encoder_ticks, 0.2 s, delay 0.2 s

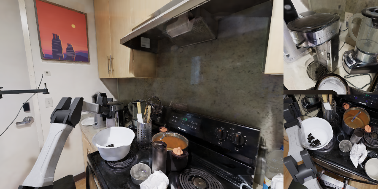R joints 37 129 108 2 0 1, 523 388 211, 76 56 -34, 58 -81 -2, 66. Camera 29 -444 530, 72 68 -14, 68 -73 -1
2464,3516,3271,2069,2052,2065,66

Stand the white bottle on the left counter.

2458,3556,3251,2088,2050,2052,26
